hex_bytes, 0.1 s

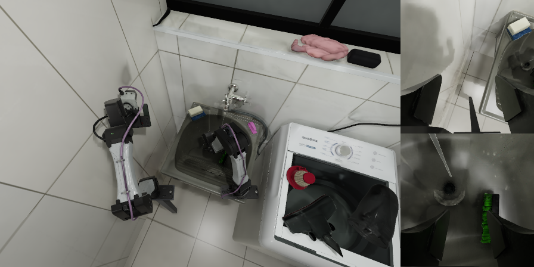R 135 1060 509, 39 70 60, 88 -10 -46, 60. L -285 667 471, 2 53 84, 100 -1 -1, 87. Camera 985, 0 87 50, 100 0 0

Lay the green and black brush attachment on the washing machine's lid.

7C382C7E47DE7B4802483800800800800800800000
